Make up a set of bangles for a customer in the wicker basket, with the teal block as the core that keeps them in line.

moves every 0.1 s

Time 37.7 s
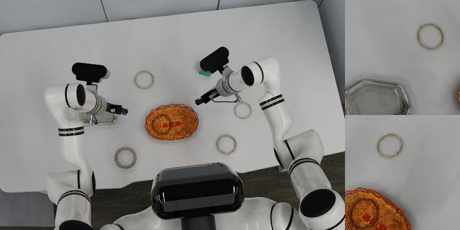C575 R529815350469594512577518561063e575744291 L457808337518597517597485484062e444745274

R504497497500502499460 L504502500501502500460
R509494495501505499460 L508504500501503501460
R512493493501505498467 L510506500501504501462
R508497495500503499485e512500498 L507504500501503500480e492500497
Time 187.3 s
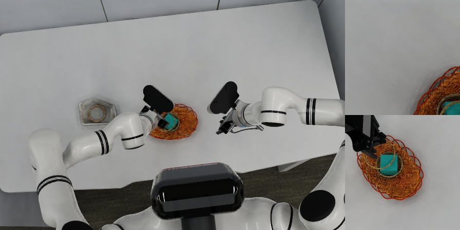C575 R541805327478596517561500579008e608706303 L491823339517590540579512439003e432728287

L505504502501501501497
L504504502e505507498
L504504502501500501497
L503504501
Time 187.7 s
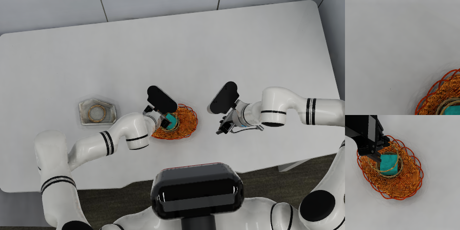C575 R541805327478596517561500579008e608706303 L493825339516590541578514439003e434730286

L503503501
L502503502501500501497
L503502502
L502502501
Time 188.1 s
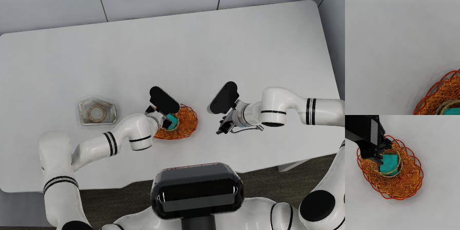C575 R541805327478596517561500579008e608706303 L494826340515590542578515439003e436731286

L501502502
L501502502501500501497
L502502501
L502502501
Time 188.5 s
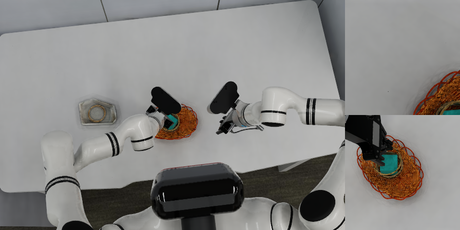C575 R541805327478596517561500579008e608706303 L494827340514589542578516439003e437732286

L501502501
L502502501
L502502501
L501502501501500501497
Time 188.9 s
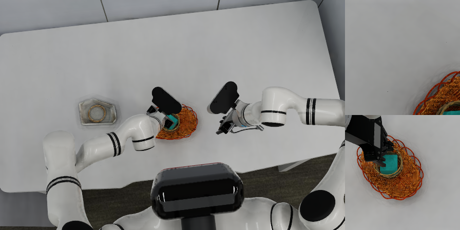C575 R541805327478596517561500579008e608706303 L495828340514589542578516439003e438732286

L501502501
L501502500
L500502501
L500502501
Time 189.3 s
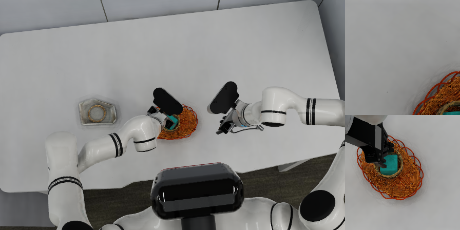C575 R541805327478596517561500579008e608706303 L495829340513589543578517440003e439733286

hold
hold
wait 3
L500502500
L500503500
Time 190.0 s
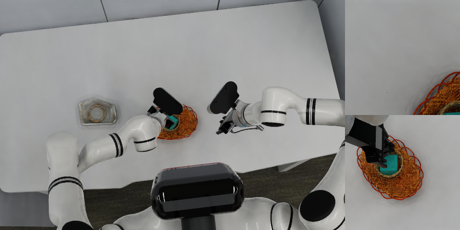C575 R541805327478596517561500579008e608706303 L495829341514589543578517440003e439733286

L500503500
L500503500
hold
L500502499
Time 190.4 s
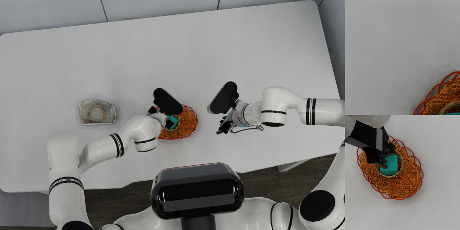C575 R541805327478596517561500579008e608706303 L495830341514589543578517440003e440733286

L500502499
L500503499
L500503500
L499502500
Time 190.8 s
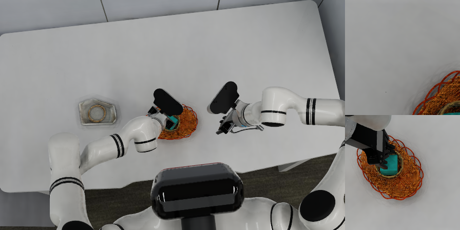C575 R541805327478596517561500579008e608706303 L495831341514589543578517440003e440734286

L498502500
L498502501
L497502501
L498502501
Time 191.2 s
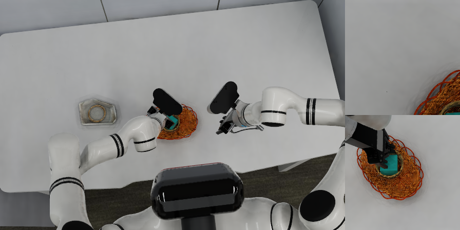C575 R541805327478596517561500579008e608706303 L495831341514589543578517440003e440734285

L498502501
L498502500499500498497
L500502499497500496497
L497503500497499496497
